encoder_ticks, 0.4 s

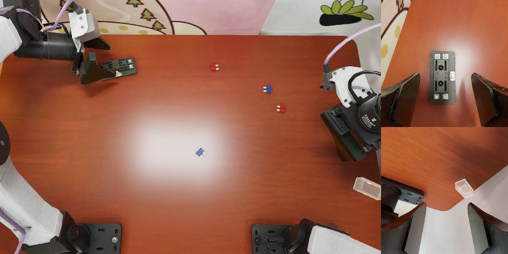R joints -17 85 71 -78 0 -47, 198 -336 143, -4 1 -100, 50 -87 -3, 60. L joints 11 121 87 -49 59 82, 425 198 69, 21 -84 -51, -97 -25 1, 74. Camera 103 -9 675, 24 0 -97, 1 -100 0
1856,3017,2852,1159,2048,1514,60,2168,3429,3034,1487,2724,2983,74

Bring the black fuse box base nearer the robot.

1810,2977,2700,1245,2145,1320,59,2164,3447,3001,1608,2725,2947,74
